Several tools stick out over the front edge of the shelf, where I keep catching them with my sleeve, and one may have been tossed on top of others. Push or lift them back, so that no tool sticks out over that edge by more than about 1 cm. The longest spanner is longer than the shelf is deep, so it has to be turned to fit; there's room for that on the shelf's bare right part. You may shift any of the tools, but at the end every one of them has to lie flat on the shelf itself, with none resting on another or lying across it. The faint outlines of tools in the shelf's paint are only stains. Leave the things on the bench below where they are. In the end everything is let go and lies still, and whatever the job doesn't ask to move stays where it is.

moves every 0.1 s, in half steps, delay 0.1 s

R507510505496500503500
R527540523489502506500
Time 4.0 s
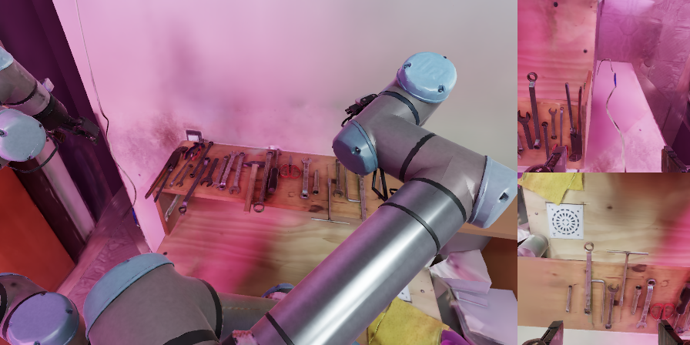C539 R568609398509586550401502513088 L384613424504588548401499511088

R555586545475504511500
R578640572462506515500
R591696595448506517500
R573668579455504514500
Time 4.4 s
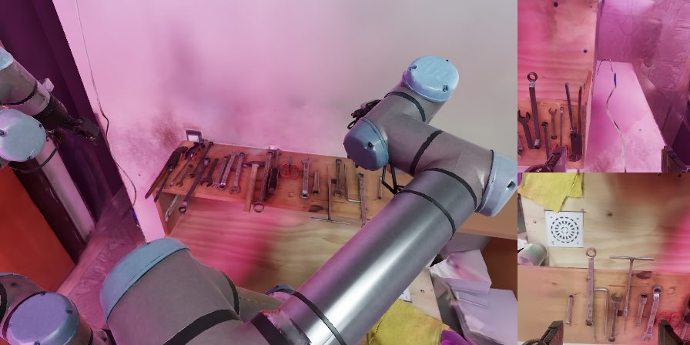C539 R574618403506590542401499515088 L384613424504588548401499511088

R566702586449504513500
R554726588447504509500
R537684568456502506500
R527698565454502504500
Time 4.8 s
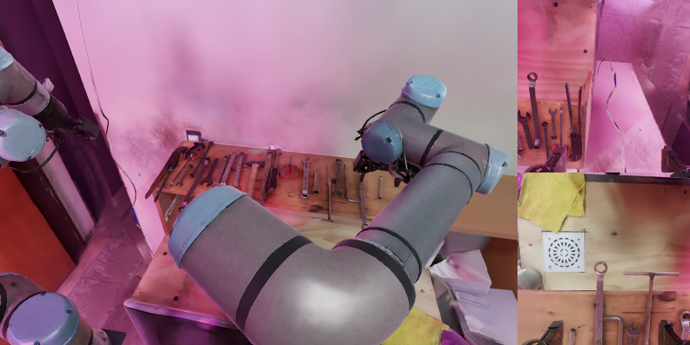C539 R582642413501597522402497517088 L384613424504588548401499511088

R516686556458500502500
R510660545466500499500
R504616532476500499500
R502572518486500498500
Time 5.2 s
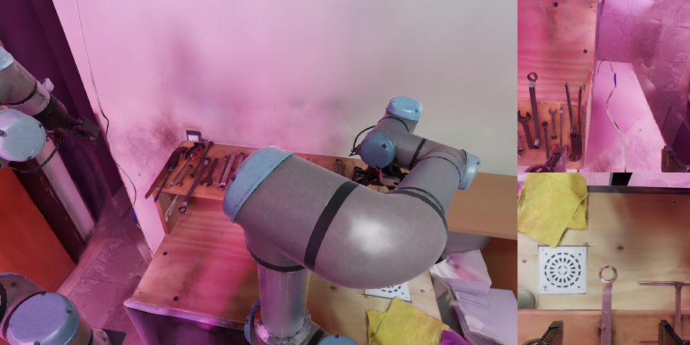C539 R585664420499600505402498518088 L384613424504588548401499511088

R501538510492500499500
R501518504
R500508502
hold
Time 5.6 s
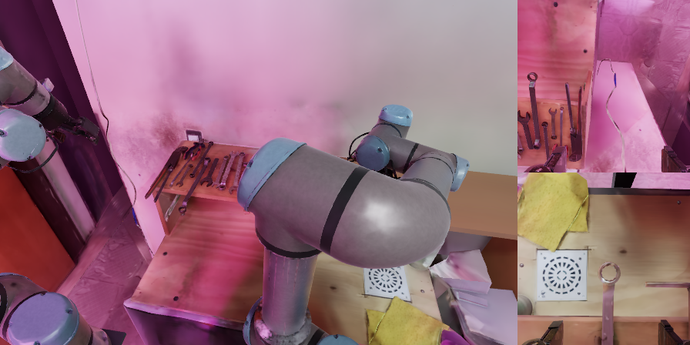C539 R585671422500600500402500518088 L384613424504588548401499511088

hold
hold
hold
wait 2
R500512498500500500460
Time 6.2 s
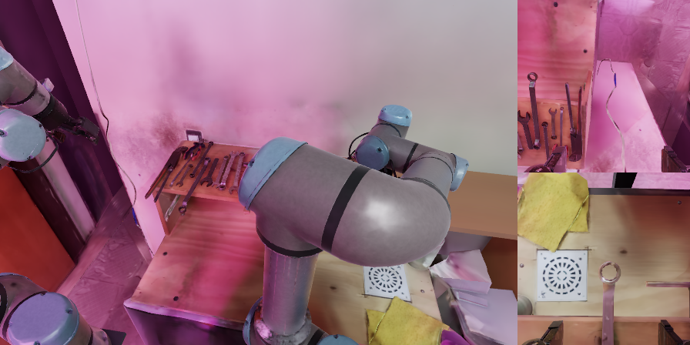C539 R585671422500600500402500518088 L384613424504588548401499511088

R499522494500500500460
R499534492500500500460
R498544488
R498548486500500500460
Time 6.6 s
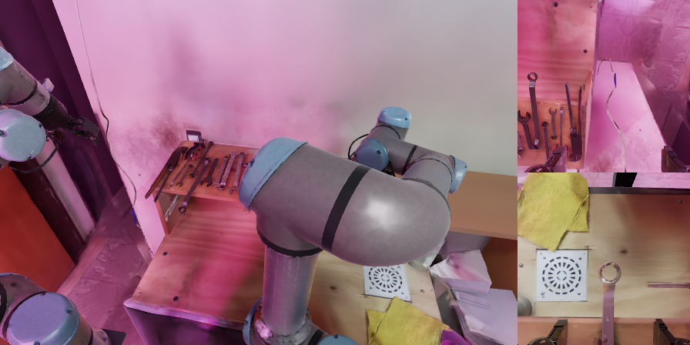C539 R585673422500600500402500518073 L384613424504588548401499511088

R500550486500500500462
R500552486500500500476
R500548488500500500480
R499544490500500500484
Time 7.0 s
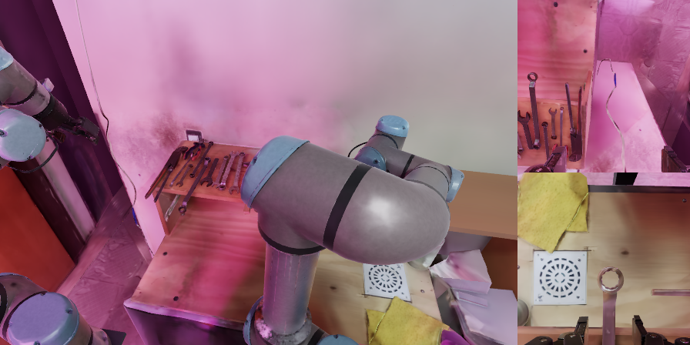C539 R585678421500600500402500518044 L384613424504588548401499511088

R499542492500500500493
R499534494
R499526496
R499516496498500500473
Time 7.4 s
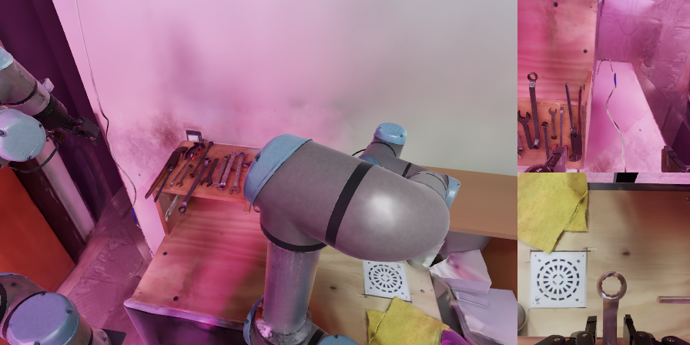C539 R585683420500600500402500518028 L384613424504588548401499511088

R500508498498500500472
R500502498498500500473
hold
R500486500496500503480
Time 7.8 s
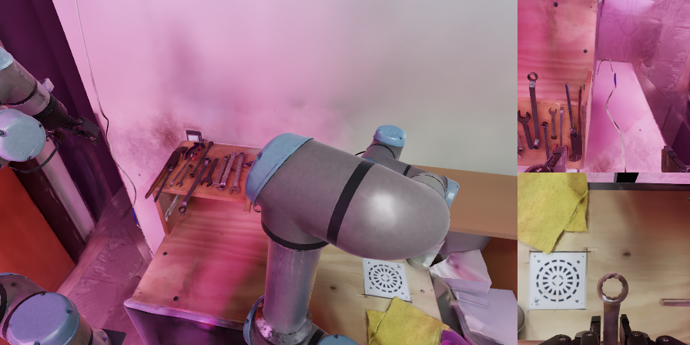C539 R585684419500600500402500518017 L384613424504588548401499511088

R502474502492500503486
R506476513492500503486
R511480525494500501486
R515488534
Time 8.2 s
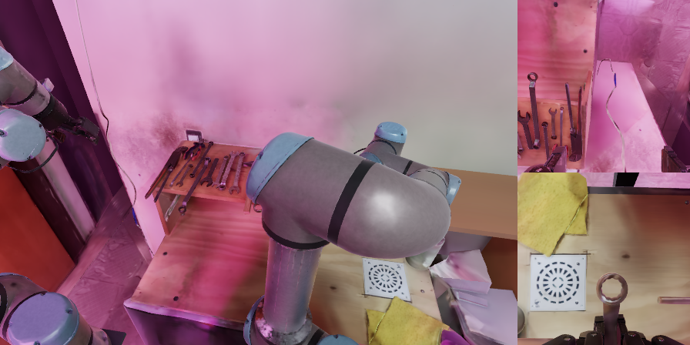C539 R585682420499600498402500518014 L384613424504588548401499511088

R518494540
R520498542500498500490
R520498544
R517498536
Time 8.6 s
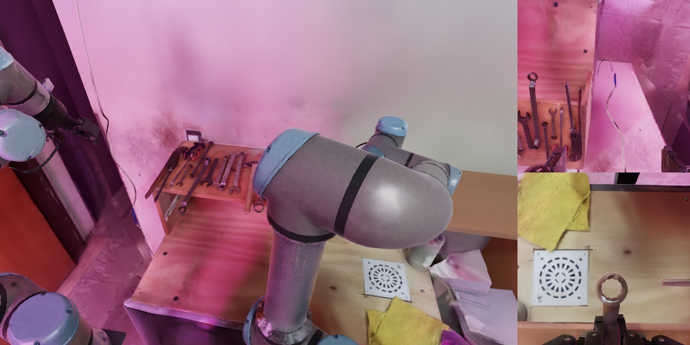C539 R587681424499600496402500518014 L384613424504588548401499511088

R517500538
R517500538500496500490
R518500542
R518500544
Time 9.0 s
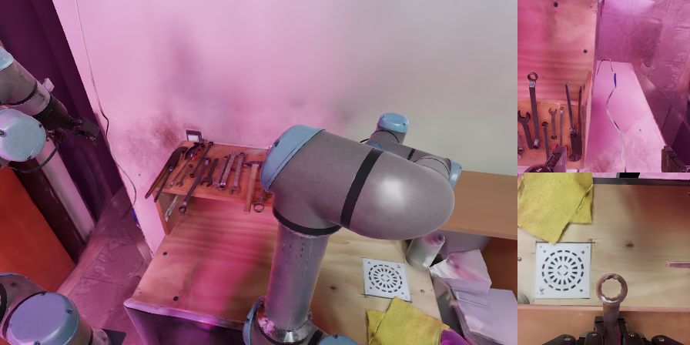C539 R590681429499600496401500517014 L384613424504588548401499511088

R518500544
R518500544
R517500538500498500490
R515502534
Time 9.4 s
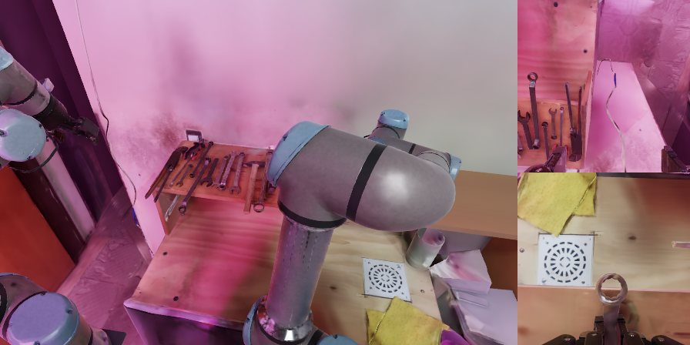C539 R592681434499600496401500516014 L384613424504588548401499511088

R514504530
R511504523
R508504517
R506504511
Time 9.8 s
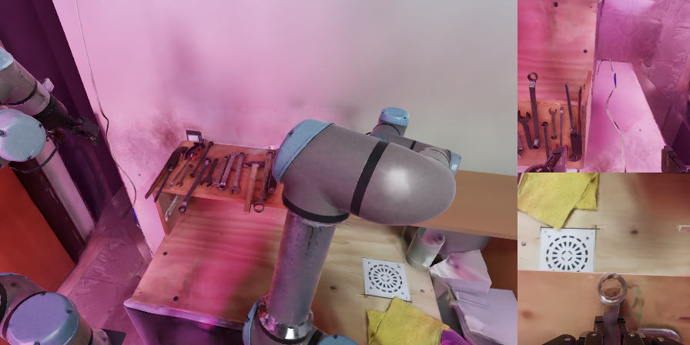C539 R594682438500600496401500515014 L384613424504588548401499511088

R503502508500498500514
R501500504500498500507
R500474502500498500507
R500448502500500500507
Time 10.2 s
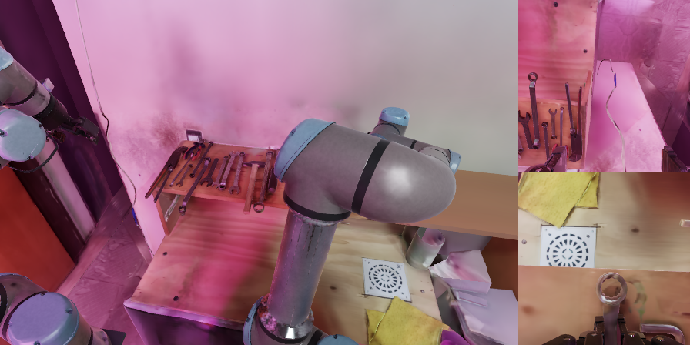C539 R594682439499600496401500515014 L384613424504588548401499511088

R500442500500500500508
R500442500
R500458500
R500472500
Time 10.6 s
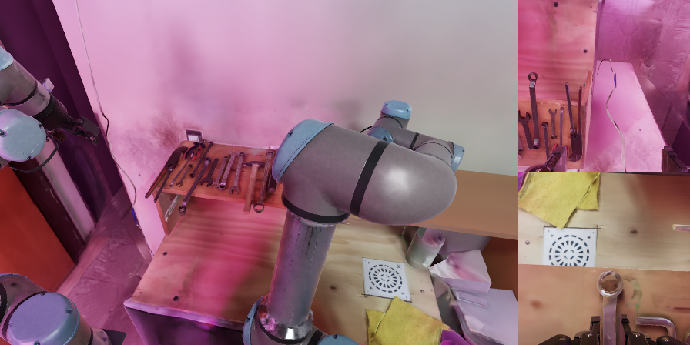C539 R594677439499600496401500515021 L384613424504588548401499511088

R500484500
R500490500
R500494500
hold
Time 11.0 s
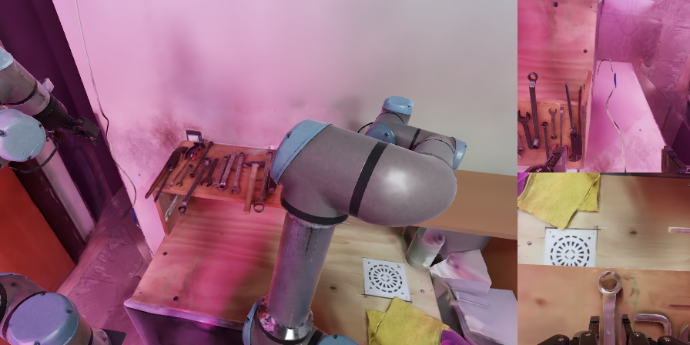C539 R594674439499600496401500515023 L384613424504588548401499511088

hold
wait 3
R453504492
R352508465504502499500
R258516430506502499500
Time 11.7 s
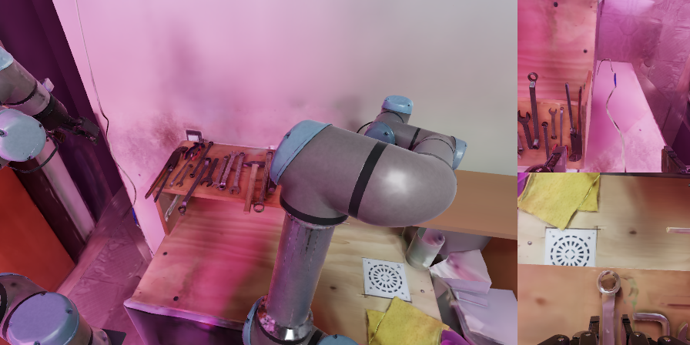C539 R593674439500600496401500515023 L384613424504588548401499511088

R281514433506502499500
R292518425506502499500
R361514444
R412510461
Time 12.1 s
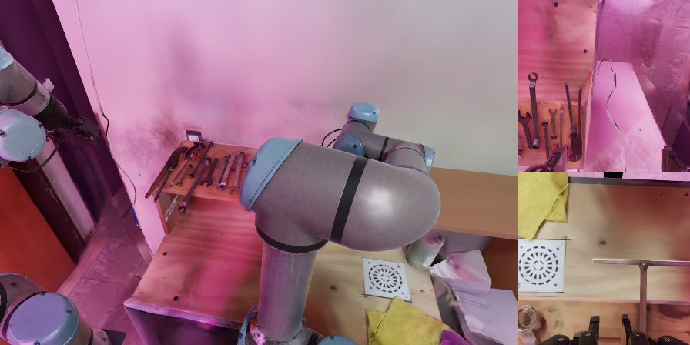C539 R567675431500600499401500516023 L384613424504588548401499511088

R451506478
R476504489
R489502495
hold
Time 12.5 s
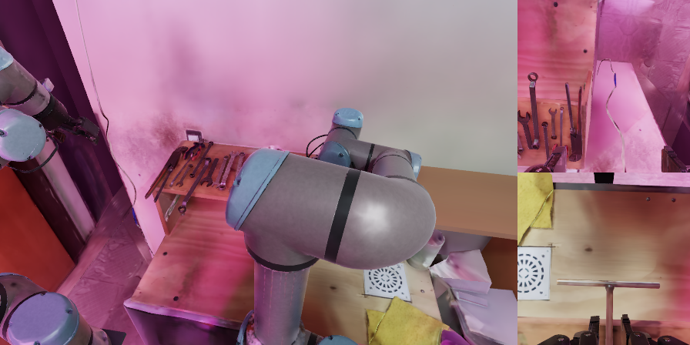C539 R559676428500600500401500516023 L384613424504588548401499511088

R506500503
R509500505
R509500505
R509500505
R506500503
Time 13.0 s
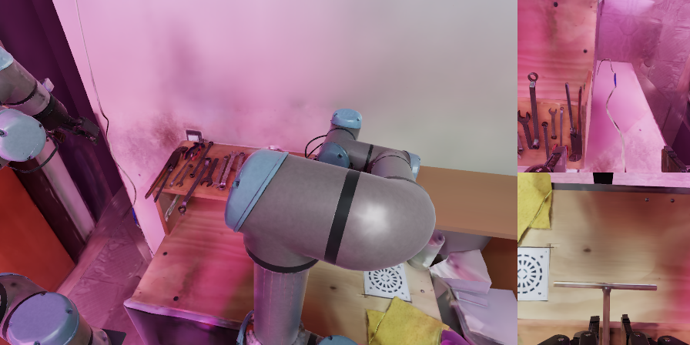C539 R558676427500600500401500516023 L384613424504588548401499511088

R504500501
hold
hold
hold
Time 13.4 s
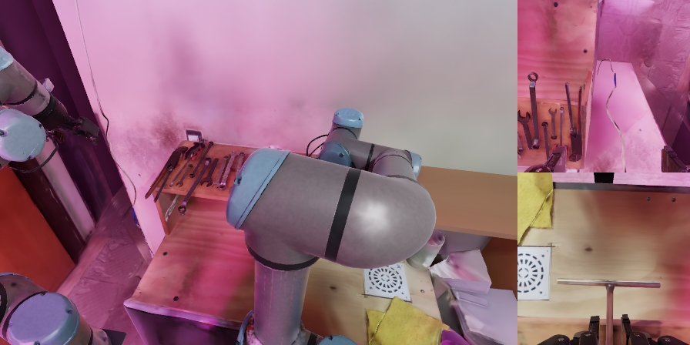C539 R559676428500600500401500516023 L384613424504588548401499511088

hold
R497510494
R496522488
R496532484
R495538480
R498534484
R498532488
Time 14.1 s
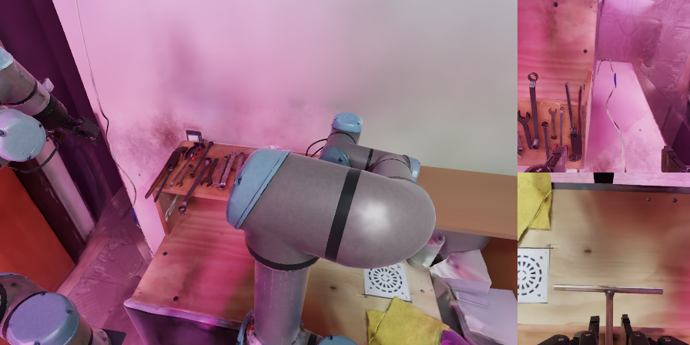C539 R558680426500600500401500516023 L384613424504588548401499511088

R499532492
R499528496
R500524498
R500514498500500500478
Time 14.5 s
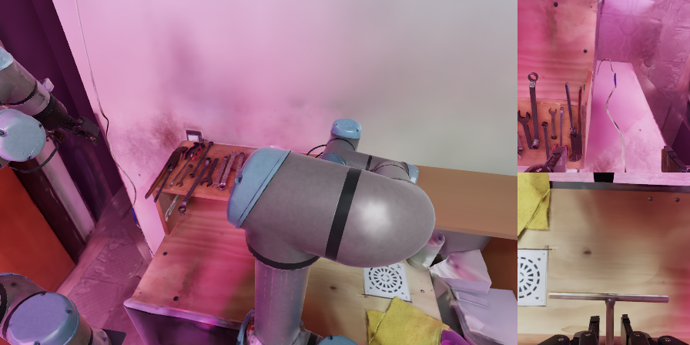C539 R558683425500600500401500516023 L384613424504588548401499511088

R500506498500500500478
R500502498500500500478
R500500498
R500488500496500501485
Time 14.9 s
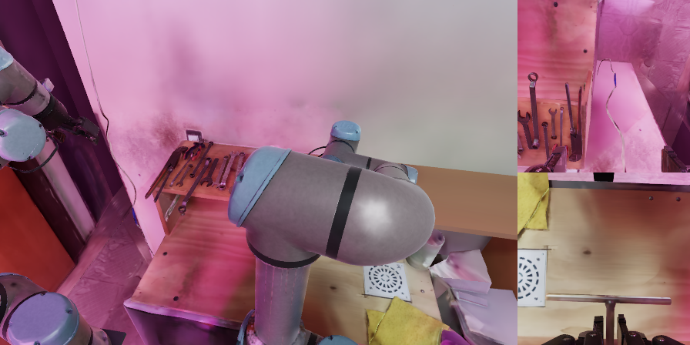C539 R558684425500600500401500516012 L384613424504588548401499511088

R500478502492500501493
R502478514492500501492
R504482528494500501492
R503490538
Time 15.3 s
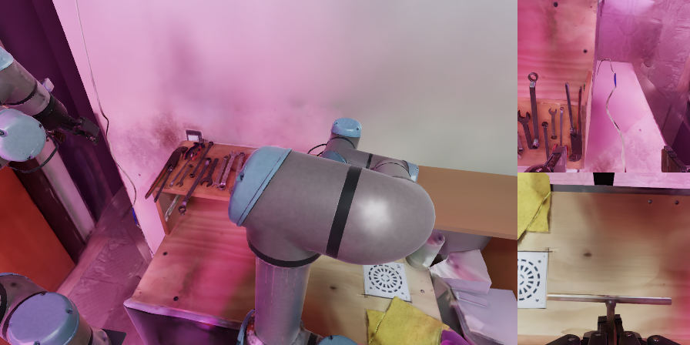C539 R558682425500600497401500516008 L384613424504588548401499511088

R504496546
R503498538
R503500540
R504500542
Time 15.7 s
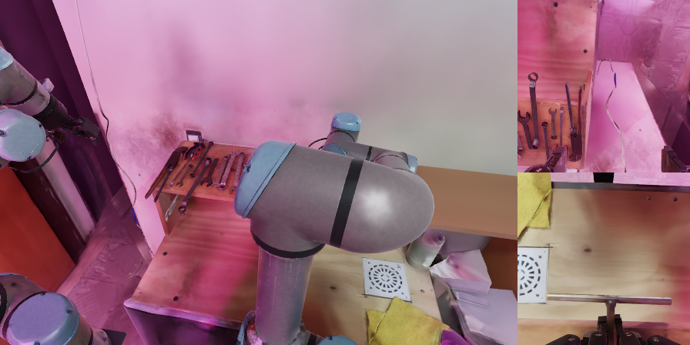C539 R559682430500600496401500516008 L384613424504588548401499511088

R504500544
R504500548
R503500540
R503504536
